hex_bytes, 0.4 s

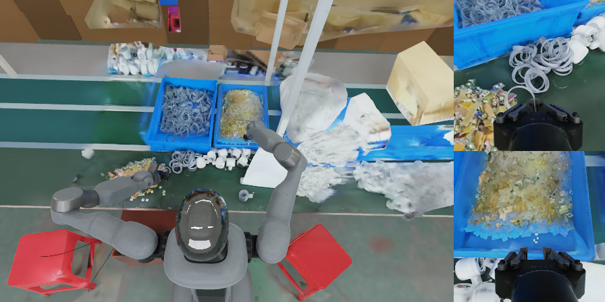R 175 1308 916, 0 92 38, 100 0 0, 30. L -320 1363 703, 25 80 55, 91 0 -41, 4. Camera 1427, 2 84 54, 100 -2 0

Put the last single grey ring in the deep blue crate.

69659D779951877623B4AADC8708578EF8116D4FFF
